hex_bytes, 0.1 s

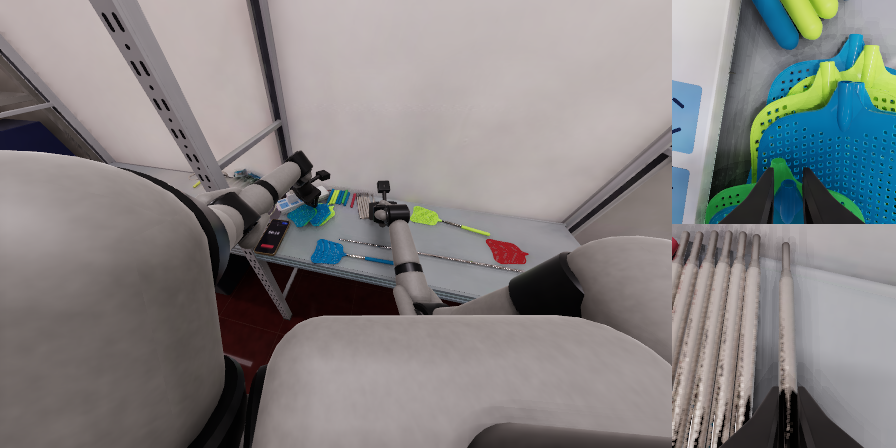R 167 518 587, -3 60 80, 100 0 4, 9. L -94 493 591, 21 95 23, 67 3 -74, 14. Base. Camera 530, -1 72 70, 100 1 0

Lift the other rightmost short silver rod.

800800800800800800FFF800800800800800800FFF800800800
